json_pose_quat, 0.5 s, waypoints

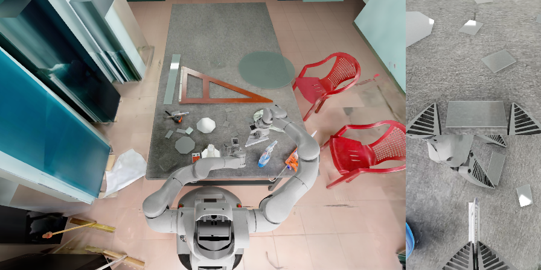R 616 -319 165, 14 5 -99, 93 33 15, 2. L 640 -163 17, 70 5 -71, 6 -100 0, 89. Camera -167 25 1407, 54 1 -84, 0 -100 -2
{"right": {"position": [0.616, -0.319, 0.165], "rotation": [0.043, 0.575, 0.814, 0.064], "gripper": 0.002}, "left": {"position": [0.640, -0.163, 0.017], "rotation": [0.013, -0.924, -0.028, -0.381], "gripper": 0.089}}

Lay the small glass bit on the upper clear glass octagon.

{"right": {"position": [0.616, -0.318, 0.165], "rotation": [0.043, 0.575, 0.815, 0.064], "gripper": 0.000}, "left": {"position": [0.639, -0.165, 0.016], "rotation": [0.010, -0.923, -0.024, -0.383], "gripper": 0.048}}
